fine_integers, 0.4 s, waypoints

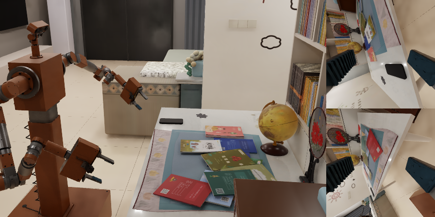R 514 -536 156, 78 29 -55, -51 -20 -83, 88. L 517 308 162, 73 -42 -53, -47 25 -85, 88. Base. Head 0 34. Camera 905 -1723 877, -12 93 -34, 99 13 0
51384,-53593,15608,-18478,12666,-6950,8800,51658,30755,16215,-12251,20621,-11476,8800,0,0,0,2,5876

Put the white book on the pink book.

51633,-53854,16033,-18255,12799,-6882,8800,51851,30469,16743,-11998,20746,-11380,8800,-5,2,-5,0,5881
